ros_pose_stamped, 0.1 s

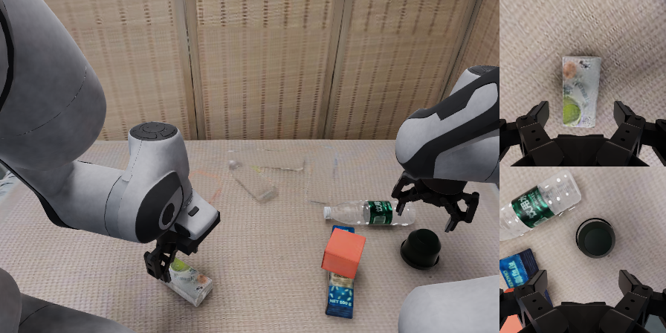R 327 -332 148, 1 0 -100, -51 -86 -1, 85. L 290 170 82, -1 1 -100, -82 57 2, 76. Camera -156 42 725, 75 -3 -66, -4 -100 0
right_pose: {position: {x: 0.3274, y: -0.3323, z: 0.1479}, orientation: {x: -0.964, y: 0.266, z: -0.004, w: 0.002}}
right_gripper: {position: 0.0850}
left_pose: {position: {x: 0.2902, y: 0.1697, z: 0.0817}, orientation: {x: 0.465, y: -0.885, z: -0.008, w: 0.003}}
left_gripper: {position: 0.0760}

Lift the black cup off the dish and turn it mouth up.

right_pose: {position: {x: 0.3379, y: -0.3601, z: 0.1291}, orientation: {x: -0.966, y: 0.259, z: 0.001, w: 0.001}}
right_gripper: {position: 0.0849}
left_pose: {position: {x: 0.2921, y: 0.1689, z: 0.0763}, orientation: {x: 0.454, y: -0.891, z: -0.001, w: -0.002}}
